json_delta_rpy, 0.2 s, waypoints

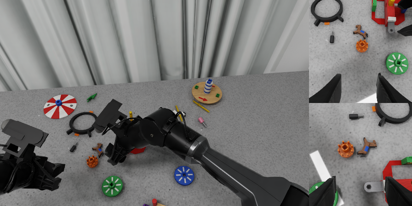R 328 46 120, 27 52 -81, 87 -49 -2, 55. L 252 183 184, 53 -26 -81, -46 -89 -2, 38. Camera 2 -30 654, 66 -7 -75, -10 -99 0

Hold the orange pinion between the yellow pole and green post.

{"right": {"position": {"x": 1.2, "y": 49.7, "z": -25.7}, "rotation": {"roll": 3.0, "pitch": -3.9, "yaw": -1.6}, "grip": 0.56}, "left": {"position": {"x": 1.4, "y": -1.2, "z": -3.8}, "rotation": {"roll": -0.2, "pitch": 1.5, "yaw": -0.1}}}
